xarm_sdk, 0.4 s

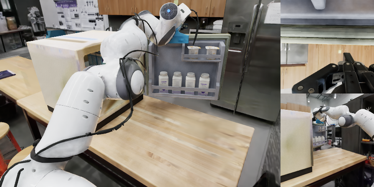R 942 20 478, 93 19 -33, -20 98 0, 0. Camera -130 -322 622, 78 44 -44, 47 -88 -4
arm.set_servo_cartesian([941.6, 19.8, 478.2, -179.9, 70.9, -168.5])
arm.set_gripper_position(3)

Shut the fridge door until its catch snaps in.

arm.set_servo_cartesian([942.7, 20.6, 463.2, -180.2, 70.8, -168.8])
arm.set_gripper_position(0)
